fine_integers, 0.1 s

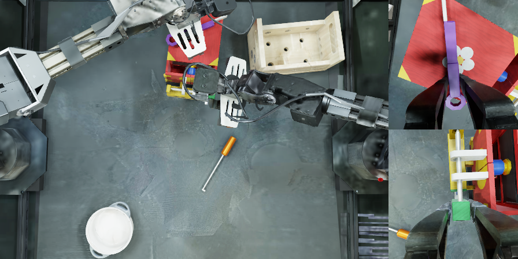R 139 -46 122, 9 54 -84, 99 -14 1, 19. L 273 13 156, 6 -11 -99, -92 -40 -1, 13. Camera 3 4 952, 7 -2 -100, 0 -100 2
13859,-4647,12189,-20448,-17748,-6133,1937,27260,1312,15627,25725,-16790,1715,1333

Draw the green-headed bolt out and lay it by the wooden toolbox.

13857,-4662,12194,-20468,-17739,-6111,0,27827,234,16230,25333,-16814,2264,0
